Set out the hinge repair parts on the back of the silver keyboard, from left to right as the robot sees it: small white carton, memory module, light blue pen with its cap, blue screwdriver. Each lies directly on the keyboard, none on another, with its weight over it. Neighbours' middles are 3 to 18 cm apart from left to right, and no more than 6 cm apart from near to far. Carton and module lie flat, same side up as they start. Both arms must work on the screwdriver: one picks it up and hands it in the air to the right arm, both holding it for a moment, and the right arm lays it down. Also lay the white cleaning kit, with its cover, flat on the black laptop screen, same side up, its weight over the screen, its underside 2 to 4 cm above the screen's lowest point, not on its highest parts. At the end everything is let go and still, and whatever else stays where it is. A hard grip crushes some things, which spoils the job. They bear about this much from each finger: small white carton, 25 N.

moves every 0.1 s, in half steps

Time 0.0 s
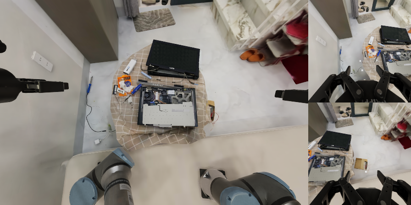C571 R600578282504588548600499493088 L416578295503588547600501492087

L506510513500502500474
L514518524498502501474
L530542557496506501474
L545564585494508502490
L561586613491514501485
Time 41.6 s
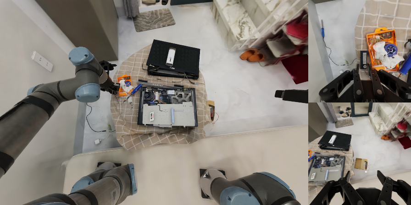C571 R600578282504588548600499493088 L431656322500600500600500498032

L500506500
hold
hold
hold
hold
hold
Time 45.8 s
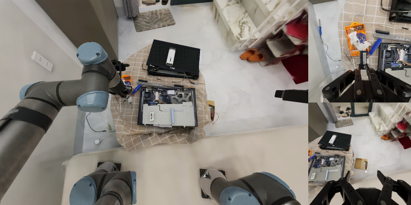C571 R600578282504588548600499493088 L456639307500600500600500498021

L686498379500498500490
L686502379
L686504379
L673508388500498500490
L660510394
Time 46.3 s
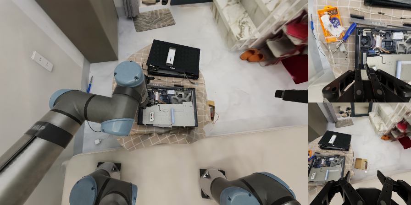C571 R600578282504588548600499493088 L483639290500600500600500499021

L638516408500496500490
L620520420
L598526435
L582528446
L563534458
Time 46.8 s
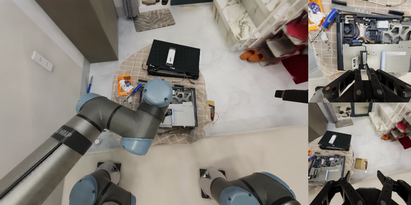C571 R600578282504588548600499493088 L501642279500600500600500500021

L550536467
L535538477
L523538484
L512536489
L506532494
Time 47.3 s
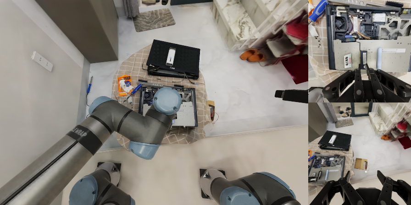C571 R600578282504588548600499493088 L506647275500600500600500500021

L502524496
L501518497
L501512497500500500514
L502508499500500500511
L500506500500500500511
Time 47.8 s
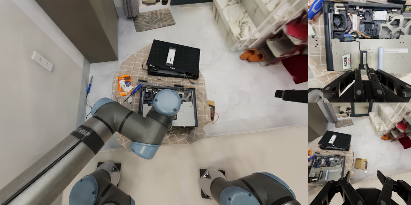C571 R600578282504588548600499493088 L506649275500600501600500500021

L500504500498500501511
L499504498498500501510
hold
hold
hold
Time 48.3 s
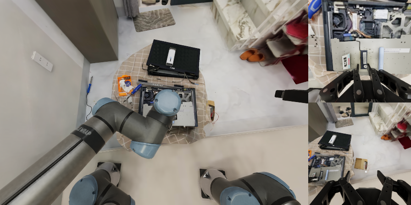C571 R600578282504588548600499493088 L506650275499600500600501500031

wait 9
L501484502
L499468503
L478450524500504500492
L458438545499510503492
L420442582498524511492
L391448611497538517490
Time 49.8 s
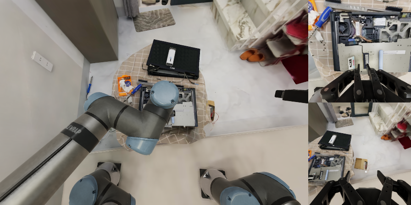C571 R600578282504588548600499493088 L502643280498600500600502496025

L368464634496552522500
L353478648494562528500
L346492655494568531500
L343502657492572532500
L354512645492572532500
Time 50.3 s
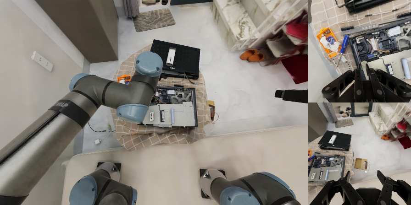C571 R600578282504588548600499493088 L481639302484599501593515465022

L366522635492572532500
L396530603493560526500
L424536577496548522500
L452530547497532514500
L473522528498518508500
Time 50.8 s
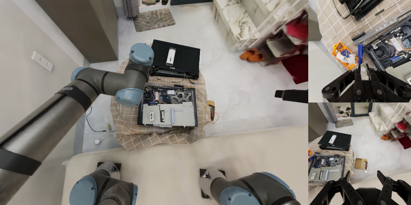C571 R600578282504588548600499493088 L466643317472596505576525440022

L484516513499510506500
L492510506
L495506503
L497504499
L497504499
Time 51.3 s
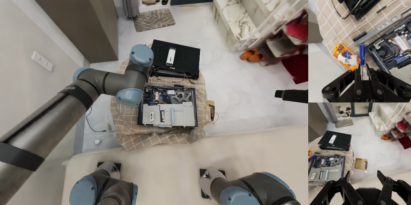C571 R600578282504588548600499493088 L465644318471595505573526437022

hold
hold
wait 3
L506508508
L508518516501498497500
L506528520
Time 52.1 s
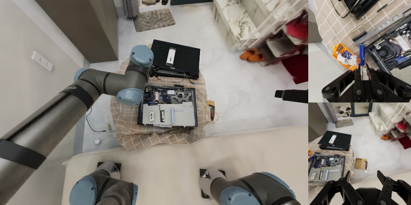C571 R600578282504588548600499493088 L465645318471596505574526437022

L503536519503498498500
L498538516
L495538511
L494534506
L493530504
